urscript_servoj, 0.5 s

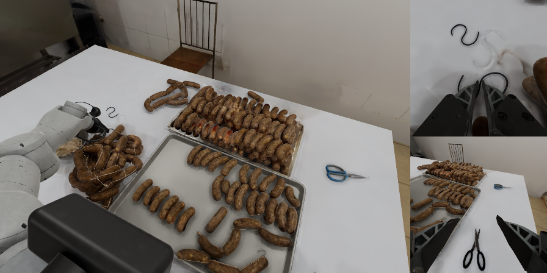R joints -124 -78 153 -122 1 28 81, 262 -405 184, 77 30 -57, 38 -92 2, 82. L joints 43 -36 -33 -23 -51 30 -24, 469 670 10, 43 23 -87, 16 -97 -18, 13. Camera 76 -101 787, 58 28 -77, 44 -90 0
servoj([-2.1584, -1.3579, 2.6740, -2.1237, 0.0103, 0.4914, 1.4111]) # right
rq_move(0) # right
servoj([0.7578, -0.6243, -0.5749, -0.4044, -0.8838, 0.5283, -0.4196]) # left
rq_move(215) # left

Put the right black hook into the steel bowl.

servoj([0.7609, -0.6265, -0.5717, -0.4062, -0.8780, 0.5373, -0.4226]) # left
rq_move(255) # left
